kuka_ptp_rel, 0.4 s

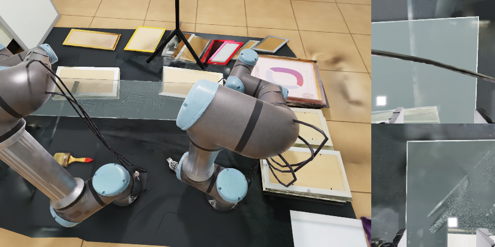R joints 67 -88 124 -125 -86 -21, 449 -248 83, 0 8 -100, 3 100 8, 88. L joints 127 -62 90 -115 -94 39, 433 696 83, 0 -8 -100, 2 100 -8, 88. Camera -142 -40 940, 46 0 -89, 4 -100 2

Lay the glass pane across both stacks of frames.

R: PTP_REL {A1 1.34, A2 3.05, A3 -3.44, A4 0.30, A5 0.06, A6 1.26}
L: PTP_REL {A1 -0.94, A2 2.05, A3 -3.23, A4 1.30, A5 -0.15, A6 -1.42}
L: GRIP(87.2)
